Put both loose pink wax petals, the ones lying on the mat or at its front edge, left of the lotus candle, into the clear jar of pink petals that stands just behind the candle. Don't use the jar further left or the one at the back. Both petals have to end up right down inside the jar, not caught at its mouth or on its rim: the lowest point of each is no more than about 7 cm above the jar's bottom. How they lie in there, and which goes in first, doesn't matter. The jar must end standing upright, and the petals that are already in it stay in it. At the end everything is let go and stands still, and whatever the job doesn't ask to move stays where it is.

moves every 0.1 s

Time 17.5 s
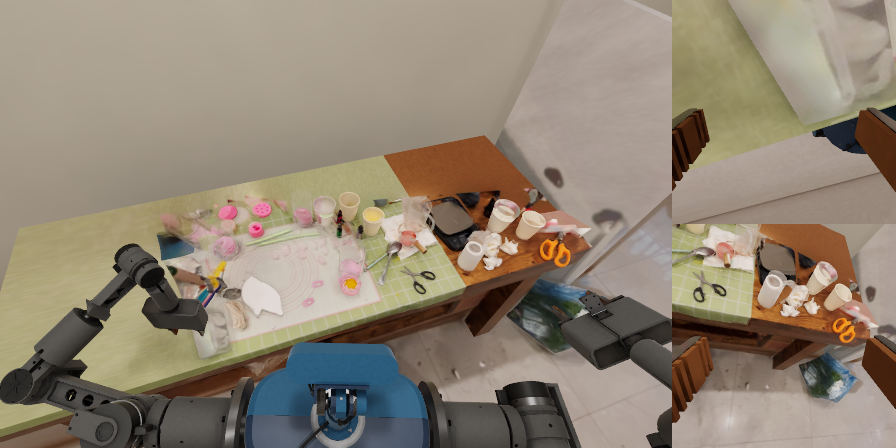C551 R630664333503561579587460528069 L404743345500600497600500495068

L509498504503502499479
L517496508505504499479
L526496512504506499500
L532495514503508499500
L538494518504510498500
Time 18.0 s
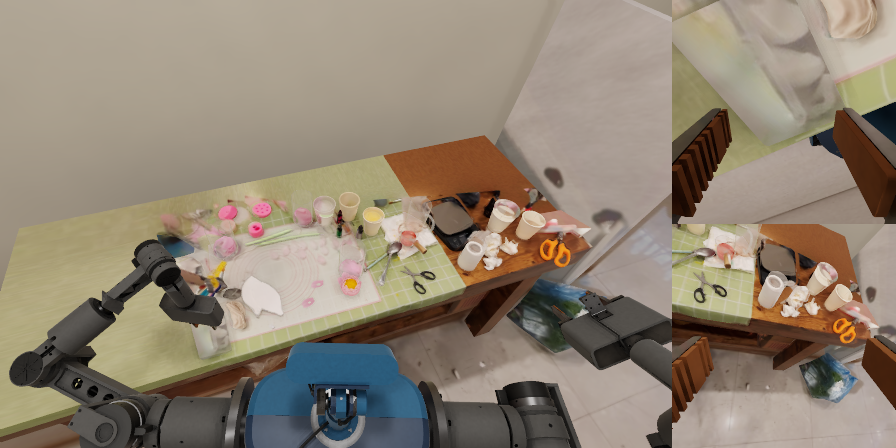C551 R630664333502561579587460528068 L415742349502600503599498487047

L544493521505512498500
L549494522506514498500
L553495523506515498500
L552497523506515498500
L553499523507516497500
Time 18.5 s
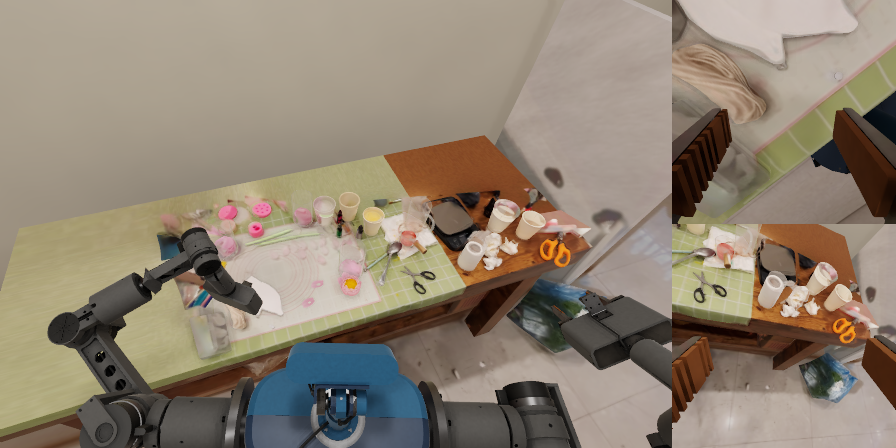C551 R630664333503561579587460528068 L442739362510599512592495462047

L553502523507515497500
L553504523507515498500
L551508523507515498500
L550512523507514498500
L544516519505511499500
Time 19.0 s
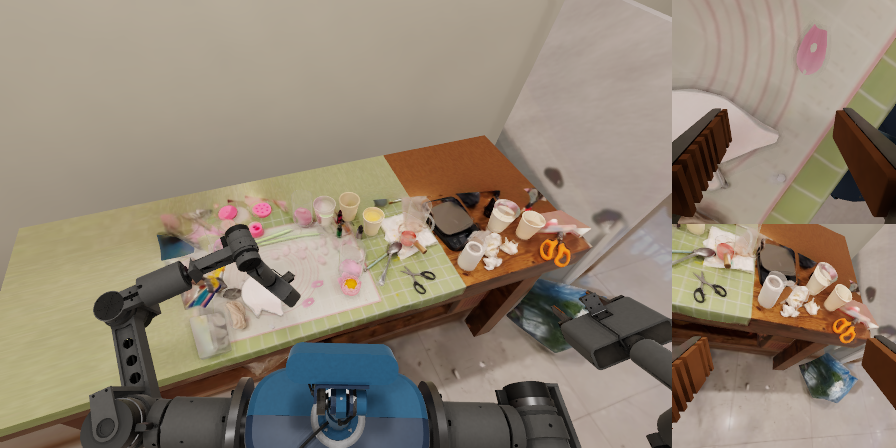C551 R630664333503561579587460528068 L473743376521595521577497436047

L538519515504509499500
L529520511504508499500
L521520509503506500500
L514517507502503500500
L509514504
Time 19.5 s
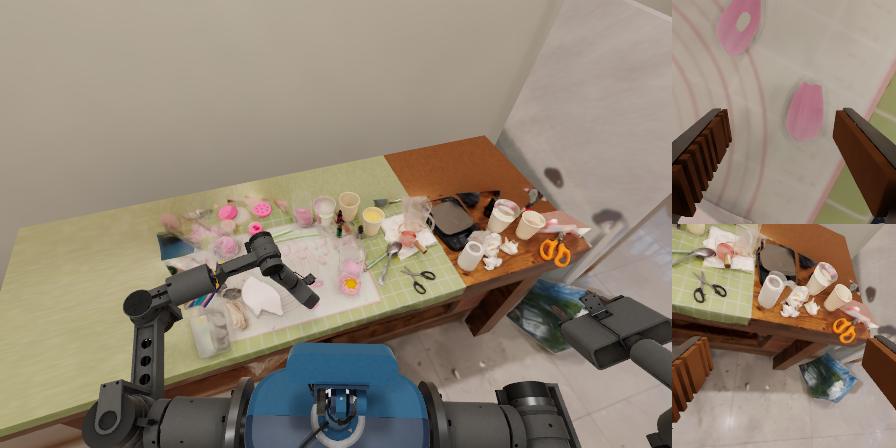C551 R630664333503561579587460528068 L486753381525594524570499429047

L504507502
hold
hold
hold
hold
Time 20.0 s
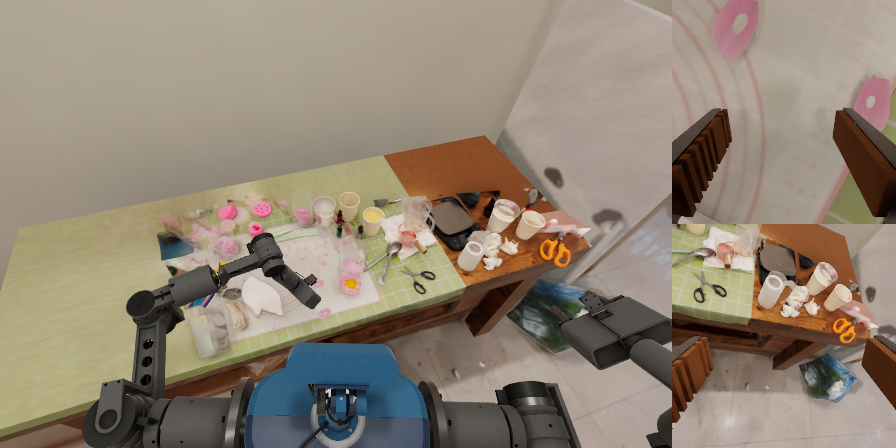C551 R630664333503561579587460528068 L487755381525594524570499429047

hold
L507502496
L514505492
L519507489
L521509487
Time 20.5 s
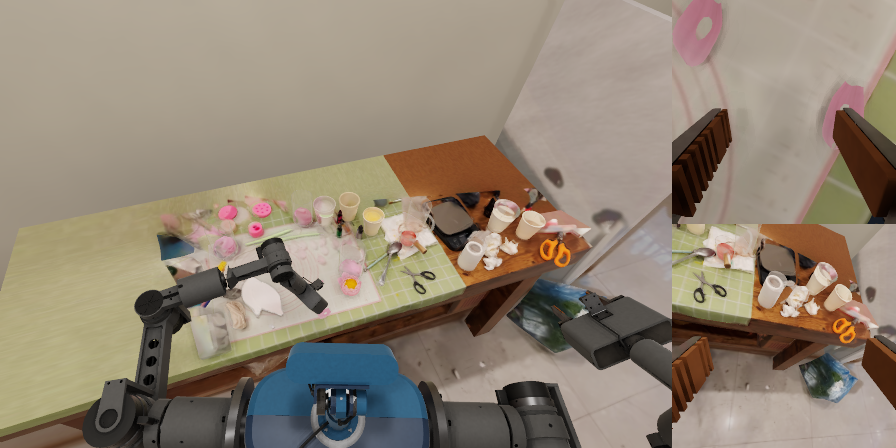C551 R630664333503561579587460528068 L493757378525594524570500428047

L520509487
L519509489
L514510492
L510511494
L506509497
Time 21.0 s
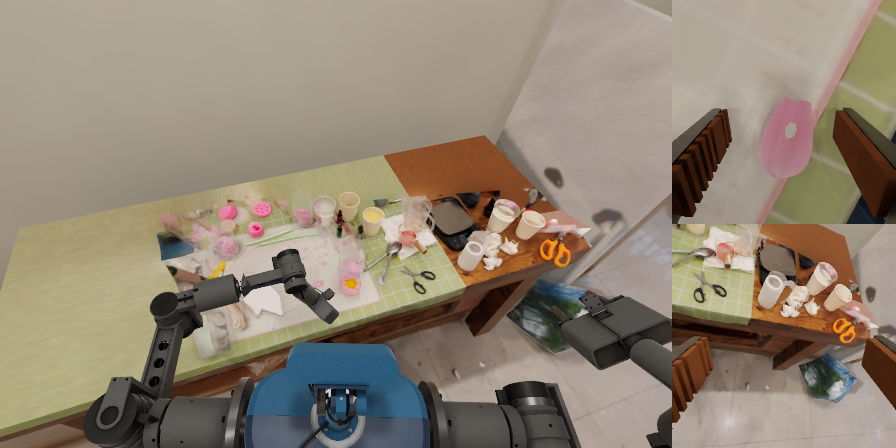C551 R630664333503561579587460528068 L501762373525594524570500428047

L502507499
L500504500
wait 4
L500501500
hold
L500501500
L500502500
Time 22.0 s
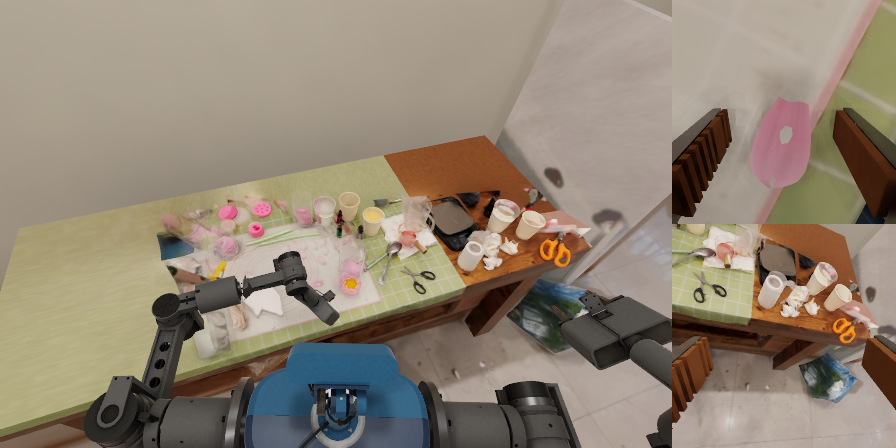C551 R630664333503561579587460528068 L501764373525594524570500428047

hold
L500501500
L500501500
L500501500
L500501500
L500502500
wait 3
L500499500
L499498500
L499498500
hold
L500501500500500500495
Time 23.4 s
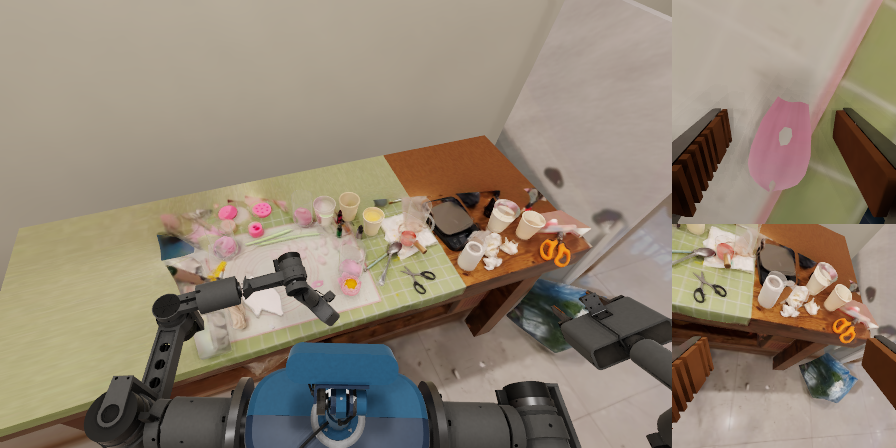C551 R630664333503561579587460528068 L501765373525594524570500428047

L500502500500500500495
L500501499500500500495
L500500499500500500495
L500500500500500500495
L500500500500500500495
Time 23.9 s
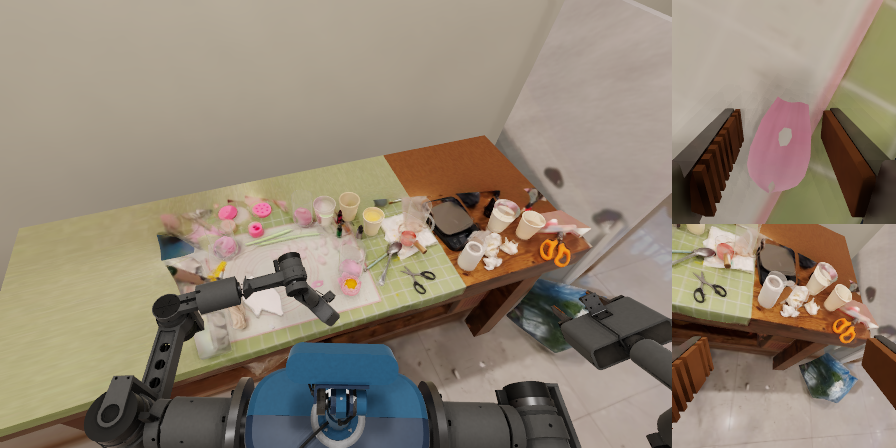C551 R630664333503561579587460528068 L501765373525594524570500428035

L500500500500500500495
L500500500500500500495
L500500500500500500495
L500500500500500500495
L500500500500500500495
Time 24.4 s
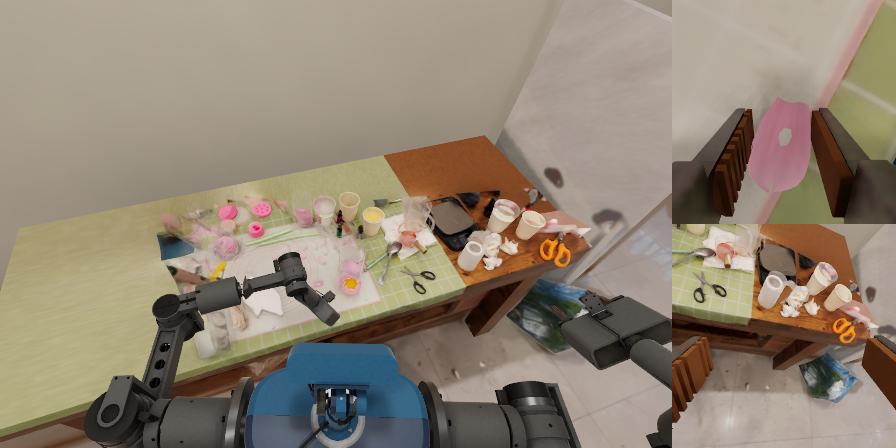C551 R630664333503561579587460528068 L501765373525594524570500428026

L500500500500500500495
L500500500500500500495
L500500500500500500495
L500491500500500500508
L500483501
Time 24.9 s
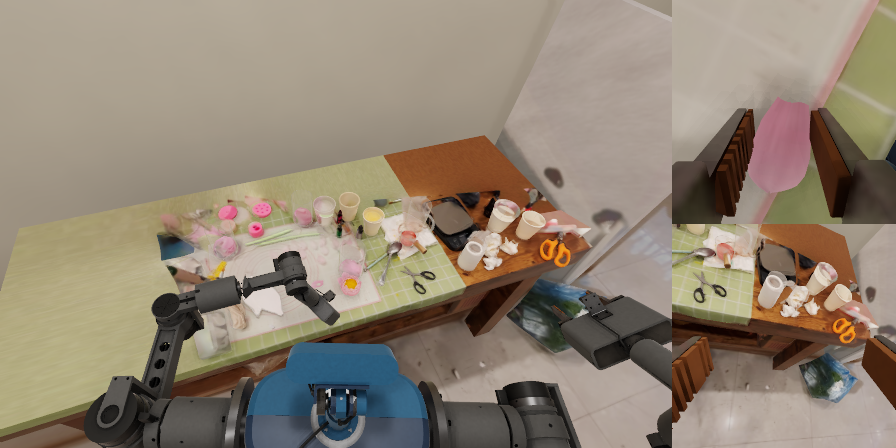C551 R630664333503561579587460528068 L501763373525594524570499429025

L501475502501499500500
L501469503502499499500
L504463508504498498500
L506458513505496497500
L510455523507494495500
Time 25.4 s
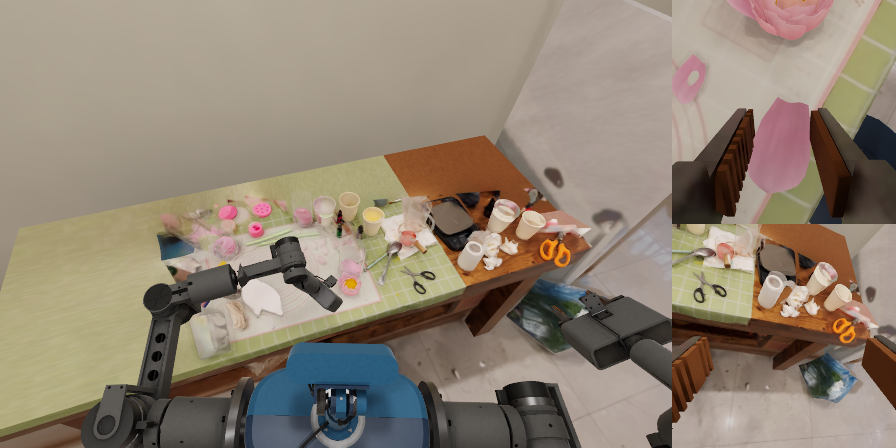C551 R630664333503561579587460528068 L503743378527591532574501432025

L515455530508492494500
L519460535508493493500
L521466538508494493500
L519475536507495494500
L518483534505496495500
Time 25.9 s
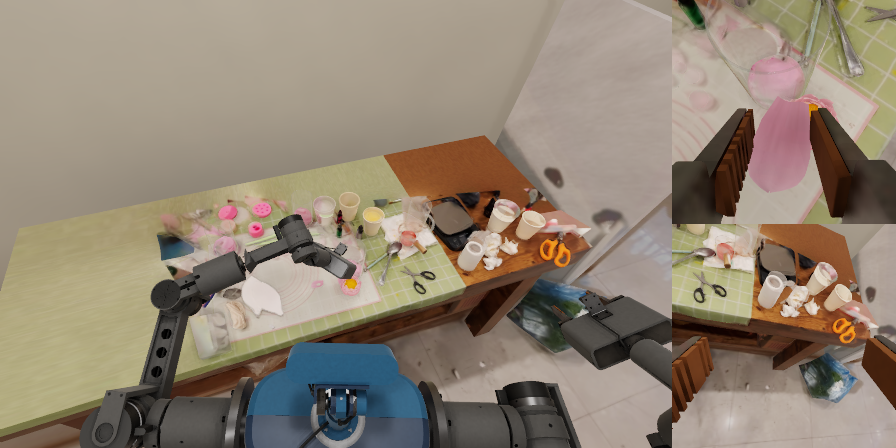C551 R630664333503561579587460528068 L513725397533582547582500442025

L516490530504497497500
L514494525503498498500
L510498518
L508501514
L505501507
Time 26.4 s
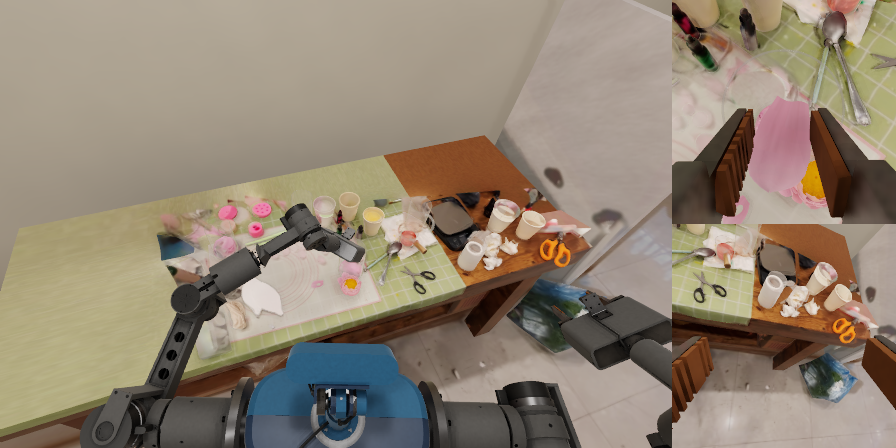C551 R630664333503561579587460528068 L519723408534579551583500444025

hold
hold
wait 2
L502507503
L505514506501500499500
L506519508
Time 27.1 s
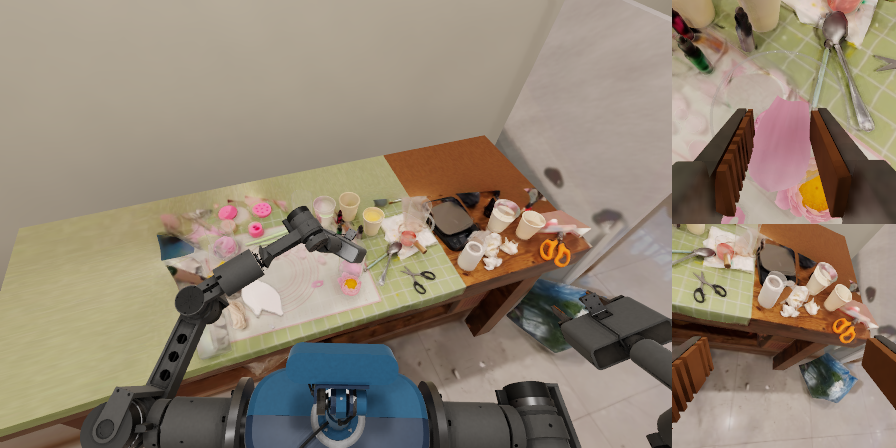C551 R630664333503561579587460528068 L521727410535578551583500444025

L507521510
L507522509
L506521507501500499500
L505518506
L504516506
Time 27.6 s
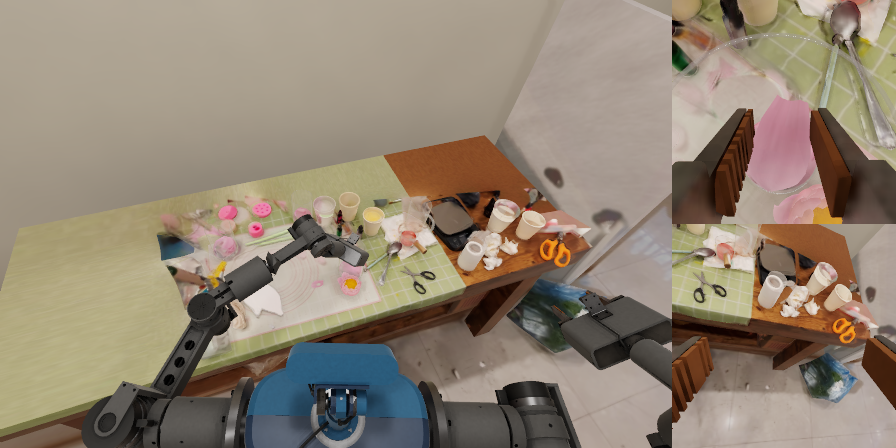C551 R630664333503561579587460528068 L524738414536577552583499444025

L503513504
L502510503
L501506502
L501503501
L501501501500500500514
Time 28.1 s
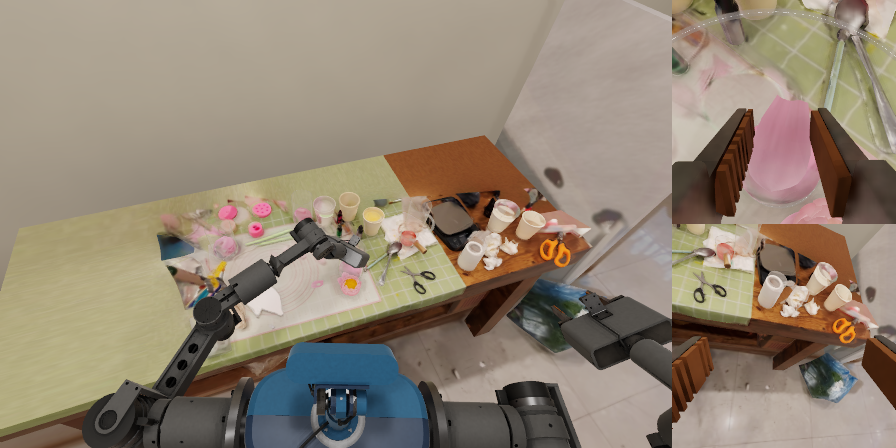C551 R630664333503561579587460528068 L525741416536577552583500444030

L500501500500500500508
hold
hold
hold
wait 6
L498490497
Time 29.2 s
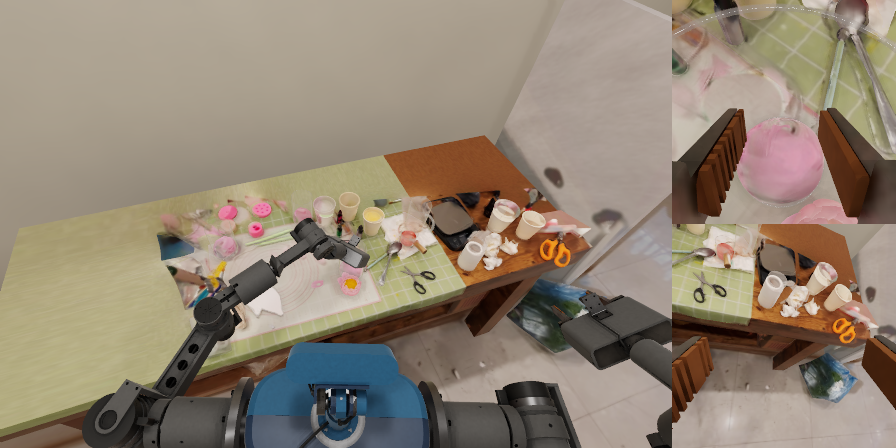C551 R630664333503561579587460528068 L525741415536577552583500444033

L496480494
L495470495499497499500
L495463496497494497500
L489470496489481490500
L483479495481468485500
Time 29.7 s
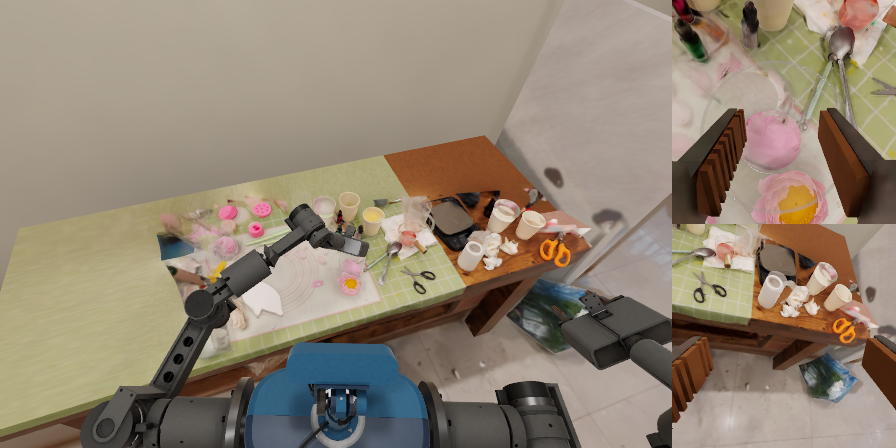C551 R630664333503561579587460528068 L521726413533580550592484465033

L478490492478462484500
L477498489477459484500
L477505489477458485512
L478509488477458486512
L478513486477457488500
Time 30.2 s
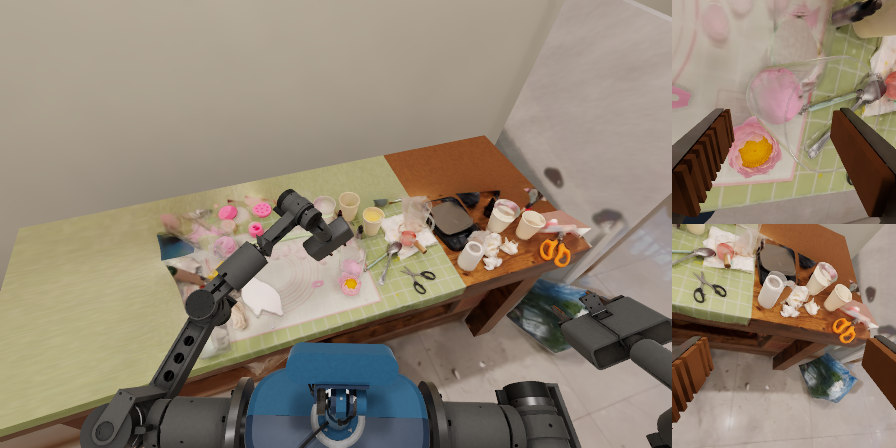C551 R630664333503561579587460528068 L508727407523591533575461554045

L479516486478456489500
L480521485479456491500
L480525486479456493500
L482531488481457495500
L484537489482457496500
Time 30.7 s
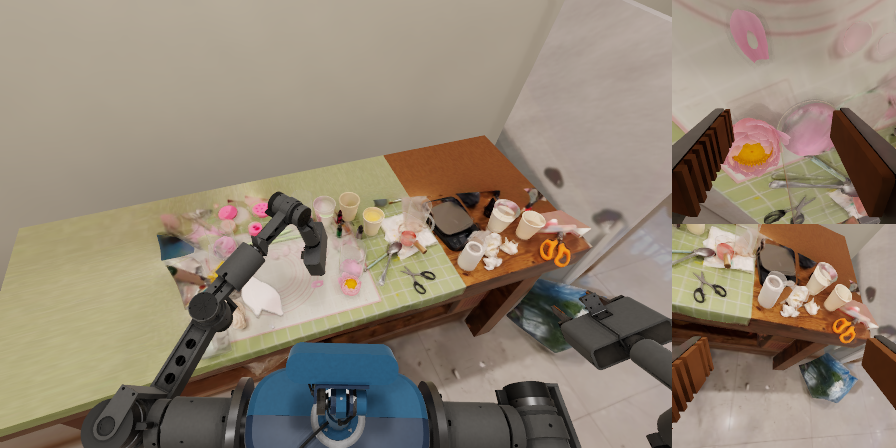C551 R630664333503561579587460528068 L498741400518598512497488599045

L488535492487468497500
L492531496492478499500
L495524498496485500500
L498518499498491500500
L499509500499496500500
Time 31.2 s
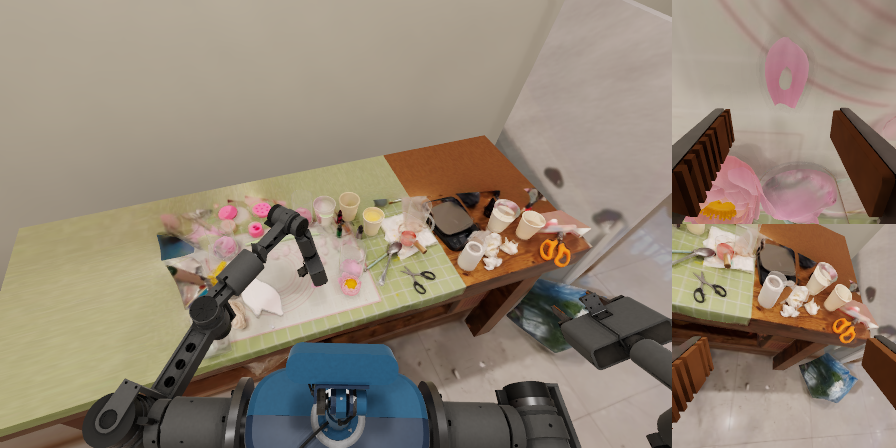C551 R630664333503561579587460528068 L494755397516599506464500593045

hold
hold
hold
L500506501
L500513501
L500515501
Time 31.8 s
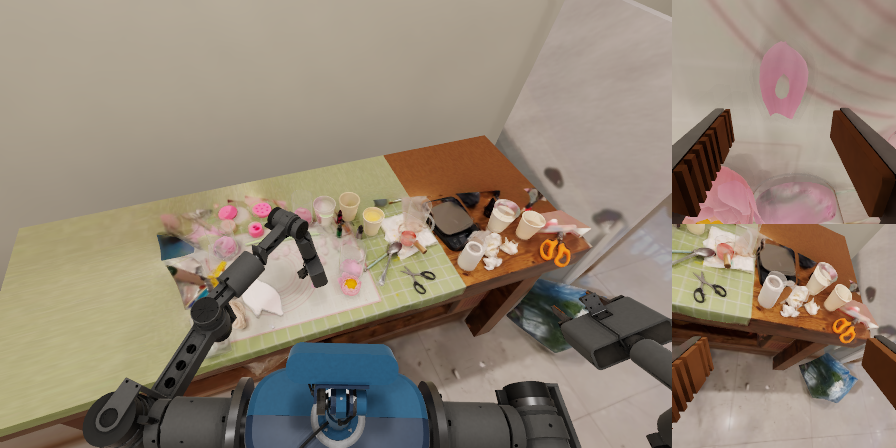C551 R630664333503561579587460528068 L494757398516599506463500593045

L500515501
L501513500
L500511500
L500508500
L500506500
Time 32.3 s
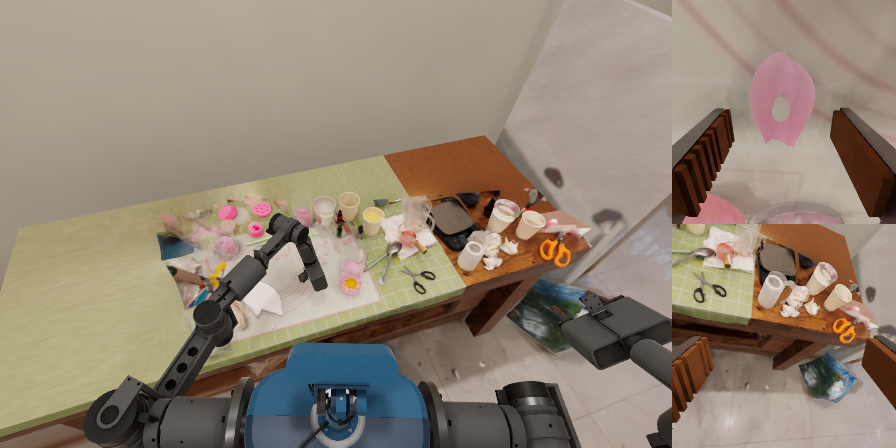C551 R630664333503561579587460528068 L494764398516599506463500593045

L500503500
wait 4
L500501500
hold
L500501500
L500502500
hold
L500501500
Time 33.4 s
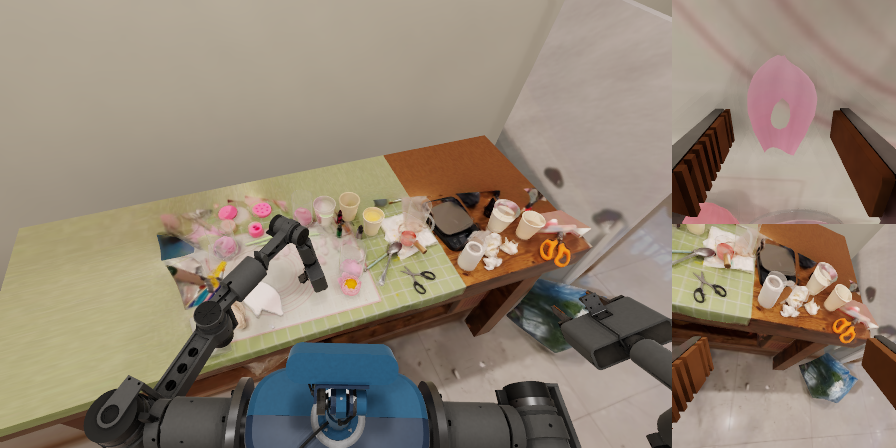C551 R630664333503561579587460528068 L494765398516599506463500593045

L500501500
L500502500
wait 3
L500499500
L500498499
L500498499
hold
L500501500500500500495
L500502500500500500495
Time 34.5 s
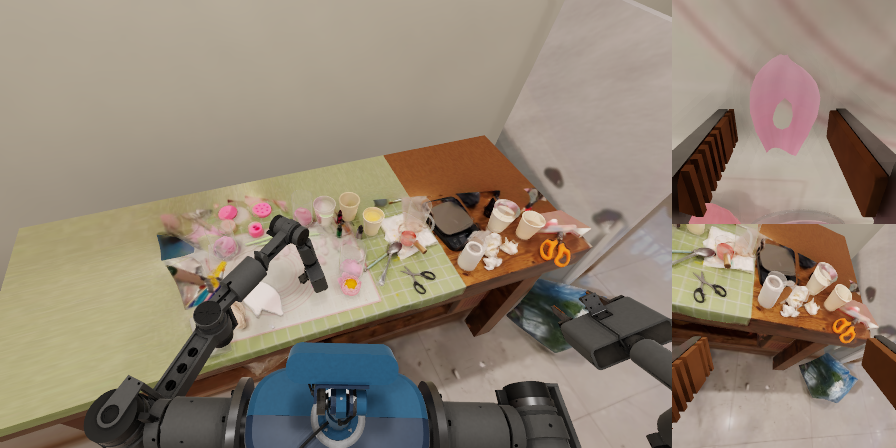C551 R630664333503561579587460528068 L494765398516599506464500593041

L500501500500500500495
L500500500500500500495
L500500500500500500495
L500500500500500500495
L500500500500500500495
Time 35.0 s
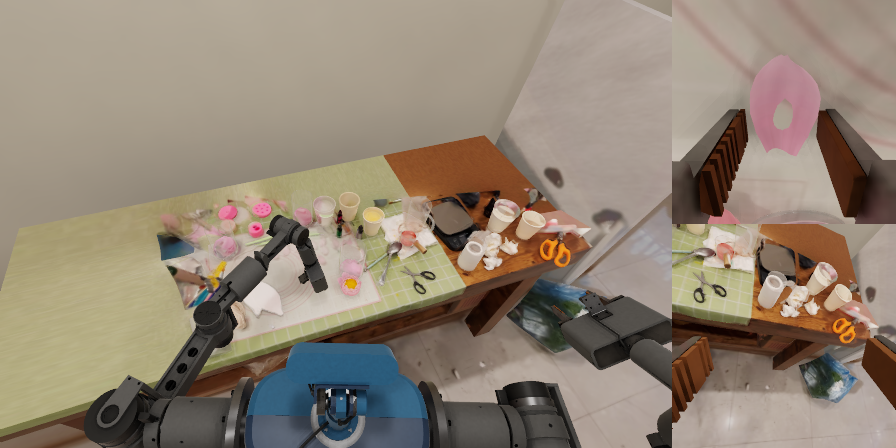C551 R630664333503561579587460528068 L494766398516599506464500593031

L500500500500500500495
L500500500500500500495
L500500500500500500495
L500500500500500500495
L500500500500500500495
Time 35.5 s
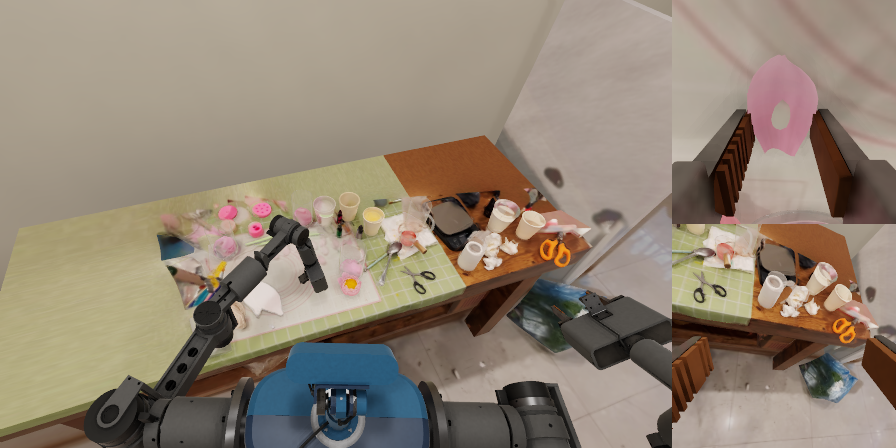C551 R630664333503561579587460528068 L494766398516599506464500593026

L500490500500502500495
L500481500501505500508
L501472502504511501500
L501465503506516502500
L502458505511527503500
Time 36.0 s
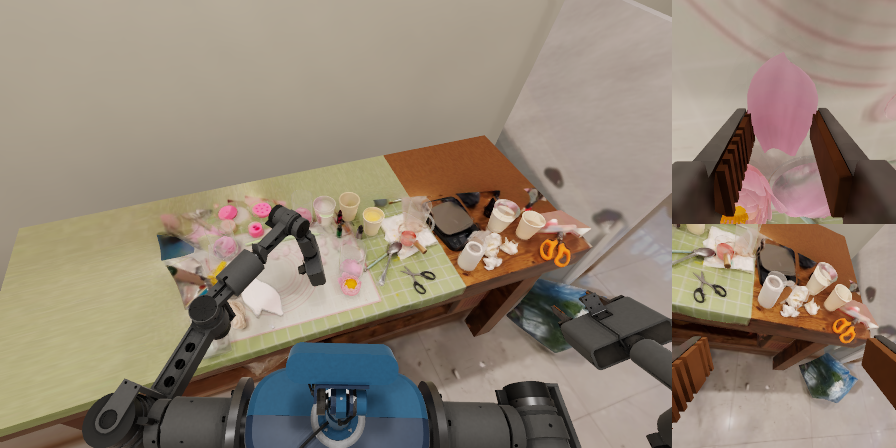C551 R630664333503561579587460528068 L495754399516598509479495598026

L504453508516538504500
L506459509518543507500
L507466510520544508500
L510472509521544509500
L511476508521544511500
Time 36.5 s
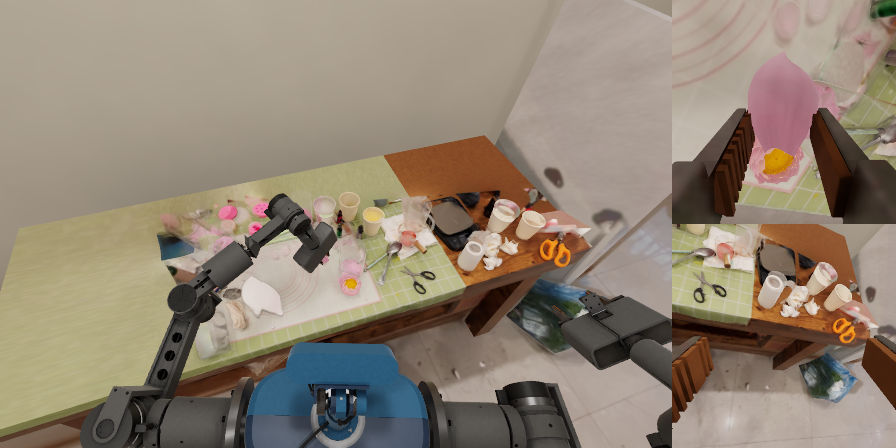C551 R630664333503561579587460528068 L499733403520593532566464565026

L514479506521543512500
L516482506521543513500
L520485505522542514500
L523486504522541515500
L526490504520539516500
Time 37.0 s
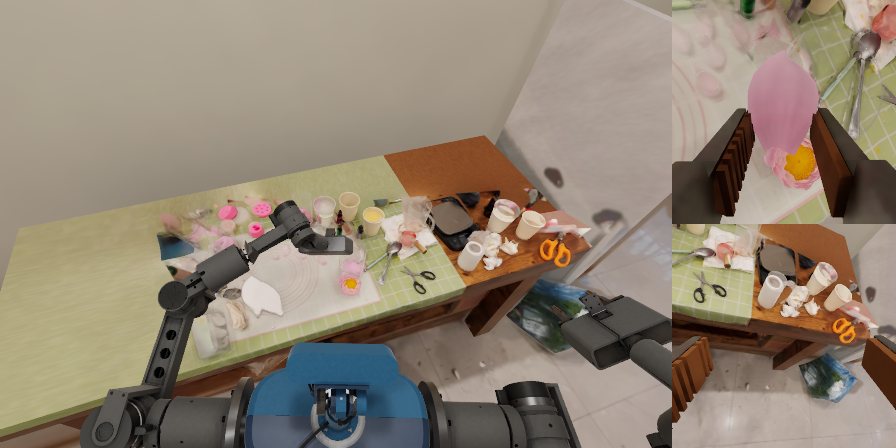C551 R630664333503561579587460528068 L510724406530582548595478478026

L529494504519536516500
L524499503514525512500
L518503504508515507500
L509502502503507503500
L502501500
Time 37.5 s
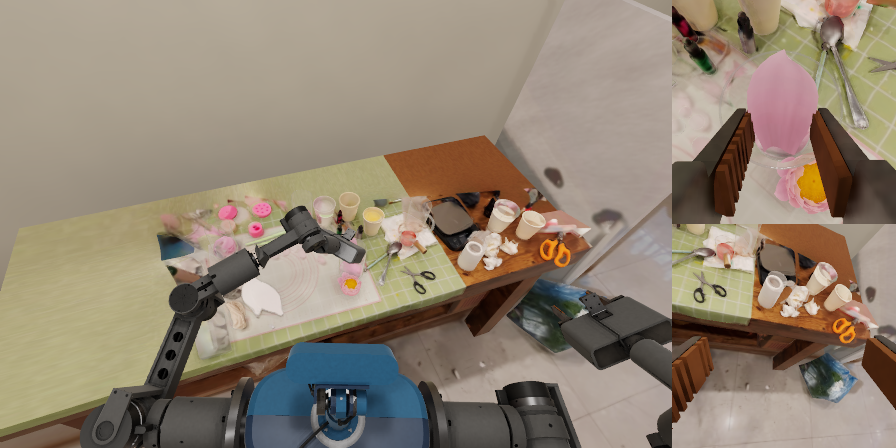C551 R630664333503561579587460528068 L520723408535578552583500444026

hold
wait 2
L502507504
L505514507
L506518509501500500500
L507520511
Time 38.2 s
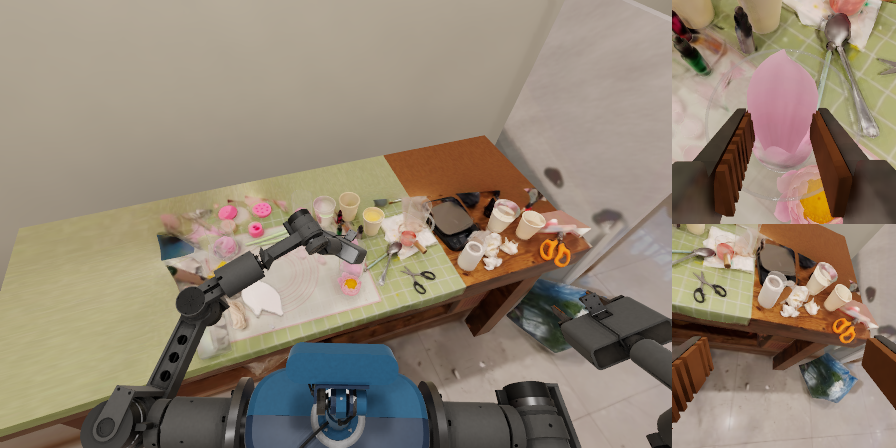C551 R630664333503561579587460528068 L522729411535577553583500445026

L507521510
L507521508501500499500
L506518507
L504516506
L503512504
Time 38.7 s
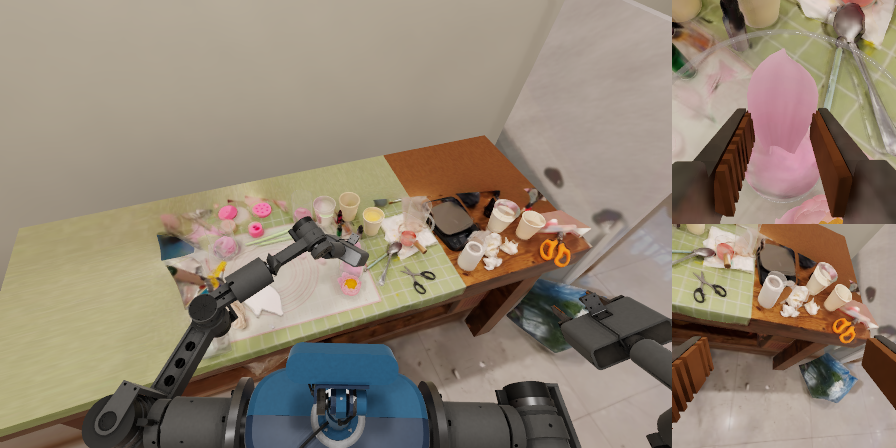C551 R630664333503561579587460528068 L524739416536576554583499445026

L502510503
L502506502
L501503501
L500501500500500500514
L500500500500500500508
